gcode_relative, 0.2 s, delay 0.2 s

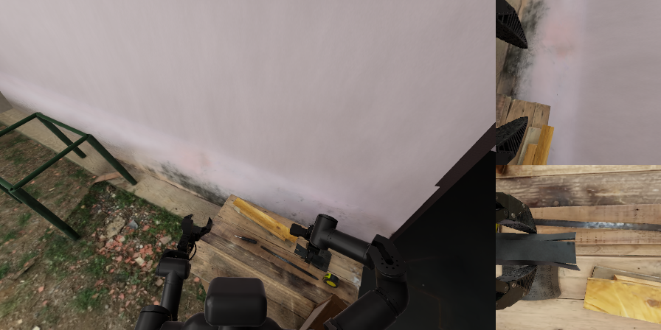R 422 -338 95, 3 -1 -100, 91 -41 3, 49. L 594 237 154, 95 -11 -28, -12 -99 -1, 95. Camera -63 -33 1232, 70 2 -71, 5 -100 2

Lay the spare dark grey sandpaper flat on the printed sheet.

T1 G91 G1 X12.6 Y-24.3 Z-12.4 A-0.2 B0.4 C-0.9 S47.0
